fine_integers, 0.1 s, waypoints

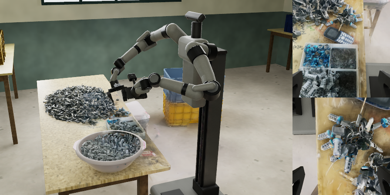R 382 -276 94, -18 34 -92, 98 -3 -20, 89. L 397 34 218, 3 -78 -63, -100 -3 0, 89. Camera 919 1699 856, -32 -88 -34, -94 34 0
38219,-27561,9354,-20153,-18819,-1415,8891,39684,3391,21797,17185,-16695,8244,8926

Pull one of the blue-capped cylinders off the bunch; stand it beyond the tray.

37922,-26919,7354,-20100,-18847,-1439,4059,39639,3393,21855,17183,-16706,8253,8926
